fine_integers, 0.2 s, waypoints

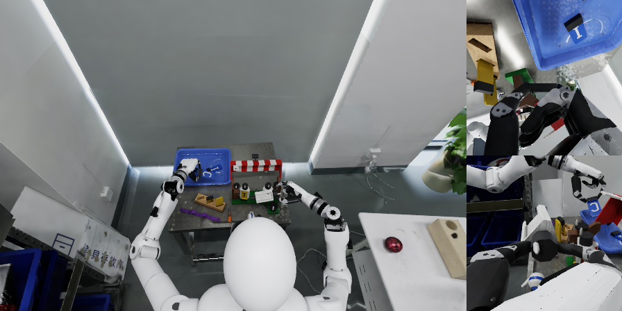R 456 -139 202, -2 99 -12, 100 1 -5, 28, tips -5 111 212, -5 156 204, -15 117 145, -33 120 143, -51 125 142. L 618 217 140, 13 -69 -72, 96 -10 27, 35, tips 86 97 177, 88 162 182, 74 120 126, 90 121 117, 107 125 111. Camera -59 52 1117, 62 -1 -78, -1 -100 0
45600,-13925,20237,-13096,-12671,-10958,2754,-516,11055,21195,-501,15604,20387,-1537,11663,14521,-3312,12023,14335,-5070,12454,14230,61779,21678,14020,18810,15223,-4665,3484,8636,9708,17714,8799,16183,18229,7434,12007,12618,8984,12067,11733,10736,12469,11080

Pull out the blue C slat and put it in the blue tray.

45706,-14041,20655,-13008,-12872,-10832,0,-521,11047,21197,-502,15591,20383,-1537,11663,14521,-3312,12023,14335,-5070,12454,14229,65024,24783,11958,19089,17097,-4927,12,8636,9707,17714,8797,16170,18227,7433,12007,12617,8984,12067,11733,10733,12469,11076
